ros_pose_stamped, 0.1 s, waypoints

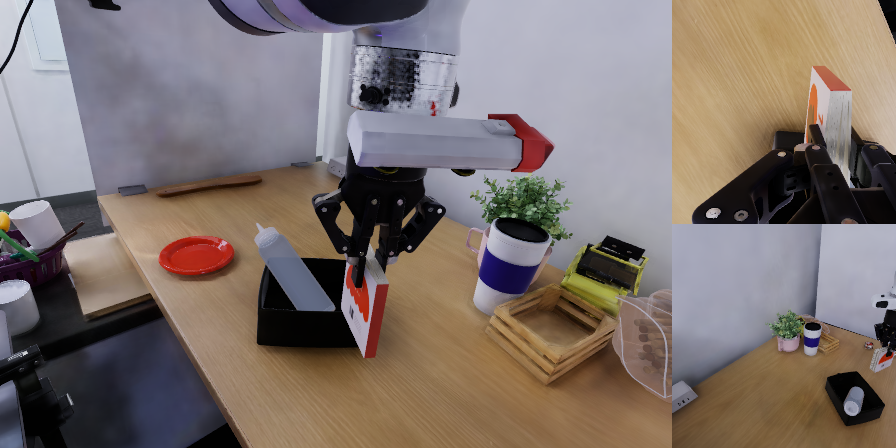R 500 -79 182, -3 -2 -100, -86 51 1, 20. Camera 246 -275 399, 63 63 -45, 74 -67 9
pose: {position: {x: 0.4996, y: -0.0789, z: 0.1821}, orientation: {x: 0.496, y: -0.868, z: 0.003, w: 0.018}}
gripper: {position: 0.0196}

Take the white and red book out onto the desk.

pose: {position: {x: 0.4777, y: -0.1040, z: 0.1358}, orientation: {x: 0.515, y: -0.857, z: 0.001, w: -0.001}}
gripper: {position: 0.0000}
